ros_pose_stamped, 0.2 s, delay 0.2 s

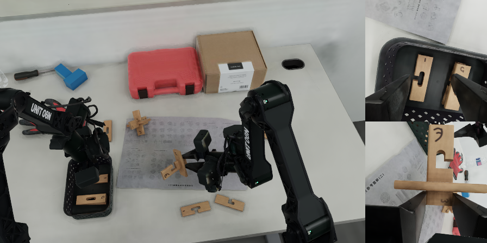R 283 -75 125, 31 86 -40, 50 21 84, 28. L 298 200 102, -3 -20 -98, -97 -22 7, 43. Camera -136 -28 949, 56 -5 -83, -9 -100 0
right_pose: {position: {x: 0.2827, y: -0.0751, z: 0.1251}, orientation: {x: -0.309, y: -0.778, z: -0.548, w: 0.017}}
right_gripper: {position: 0.0285}
left_pose: {position: {x: 0.2981, y: 0.2004, z: 0.1021}, orientation: {x: 0.779, y: -0.619, z: 0.053, w: 0.088}}
left_gripper: {position: 0.0427}

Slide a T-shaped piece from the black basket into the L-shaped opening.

right_pose: {position: {x: 0.2815, y: -0.0735, z: 0.1214}, orientation: {x: -0.253, y: -0.792, z: -0.556, w: 0.001}}
right_gripper: {position: 0.0000}
left_pose: {position: {x: 0.2994, y: 0.2257, z: 0.0908}, orientation: {x: 0.752, y: -0.658, z: 0.027, w: 0.042}}
left_gripper: {position: 0.0430}
